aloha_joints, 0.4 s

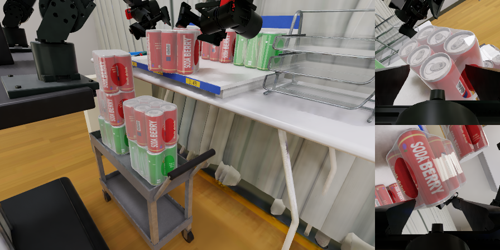R joints -10 127 88 -65 -76 -85, 400 -151 180, 8 96 -26, -90 19 40, 86. L joints -11 125 84 -28 68 -80, 401 9 182, -7 -94 -33, -87 22 -44, 86. Camera -86 -667 205, 61 65 -45, 73 -68 2
[-0.193, 2.175, 1.469, -0.486, 1.194, -1.396, 1.00, -0.169, 2.222, 1.531, -1.136, -1.328, -1.476, 1.00]

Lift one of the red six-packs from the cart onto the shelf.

[-0.191, 2.225, 1.679, -0.790, 1.189, -1.060, 1.00, -0.088, 2.031, 1.238, -0.566, -1.403, -0.925, 1.00]
